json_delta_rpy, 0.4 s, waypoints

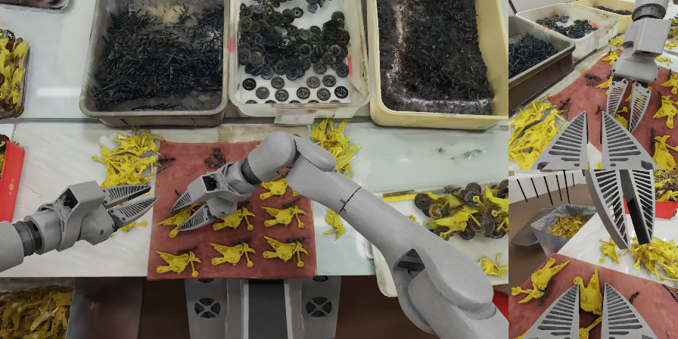R 429 212 20, -28 72 -63, 93 37 0, 38. L 466 267 102, 44 -54 -72, -78 -63 0, 23. Camera 298 32 830, 30 0 -95, -1 -100 0

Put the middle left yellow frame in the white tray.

{"right": {"position": {"x": 0.0, "y": -11.8, "z": 27.6}, "rotation": {"roll": 0.1, "pitch": -0.2, "yaw": -1.3}, "grip": 0.00}, "left": {"position": {"x": -16.7, "y": 9.3, "z": -10.8}, "rotation": {"roll": 0.4, "pitch": 0.1, "yaw": -3.7}, "grip": 0.21}}
